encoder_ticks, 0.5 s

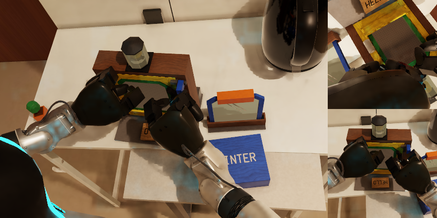R joints -27 -38 63 2 -83 36 -43, 331 -30 137, 85 28 -45, 0 85 52, 12, tips -29 75 125, -25 94 120, -56 44 54. L joints -41 58 -66 -7 78 18 31, 347 67 153, 86 -12 -50, 2 -97 25, 0, tips 5 84 126, 0 88 129, 43 41 59. Camera 22 -196 708, 44 27 -86, 21 -96 -20
1735,1615,2766,2073,1100,2454,1557,12,-29,75,125,-25,94,120,-56,44,54,1586,2703,1301,1963,2932,2251,2406,0,5,84,126,0,88,129,43,41,59

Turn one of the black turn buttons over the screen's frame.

1632,1506,2844,1963,936,2363,1822,0,-29,75,125,-25,94,120,-56,44,54,1585,2702,1301,1964,2932,2251,2405,0,5,85,126,0,88,129,43,41,59
